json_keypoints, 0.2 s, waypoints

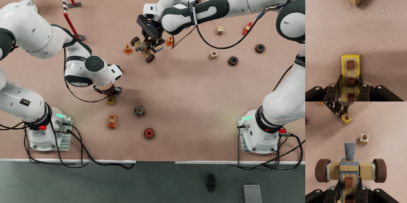R 357 36 156, -19 38 -90, 73 67 13, 32. L 137 227 17, -1 -1 -100, -10 -99 1, 31. Camera -264 -1 1123, 31 1 -95, 1 -100 0
{"right": {"points": [380.3, -9.3, 264.4, 338.3, 19.1, 152.5, 376.2, 53.7, 159.1]}, "left": {"points": [137.6, 228.1, 137.2, 134.1, 201.1, 17.5, 139.5, 252.3, 16.9]}}

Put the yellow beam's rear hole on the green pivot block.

{"right": {"points": [380.0, -10.1, 266.9, 349.9, 29.0, 157.0, 364.6, 42.4, 159.6]}, "left": {"points": [138.1, 233.8, 141.1, 136.7, 208.2, 21.1, 142.2, 258.6, 21.0]}}
